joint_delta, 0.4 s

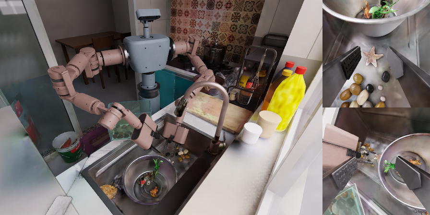R joints -8 63 1 -61 110 62 -16, 549 -185 44, 10 53 -84, 70 -64 -32, 76. L joints 16 99 31 -64 -54 25 -43, 513 -104 -110, 35 -53 -77, -87 -50 -5, 50. Camera 1101 -463 706, -73 38 -56, 46 89 0

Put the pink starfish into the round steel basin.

R500500500500500500500501 L527523525569492454528491
